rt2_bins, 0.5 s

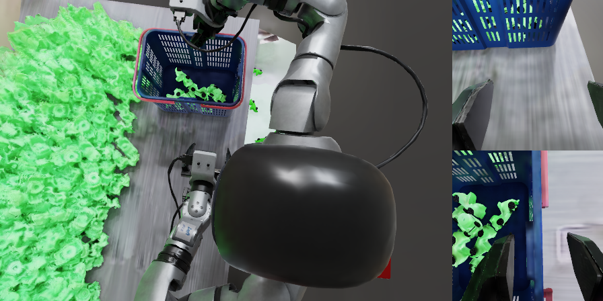R 210 -360 132, 50 6 -86, 2 -100 -6, 43. L 142 -103 64, -2 -88 -48, -100 3 0, 79. Camera 90 6 733, 2 -17 -99, -99 -12 0

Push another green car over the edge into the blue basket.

0 130 128 179 117 84 147 38 128 128 128 128 128 128 1
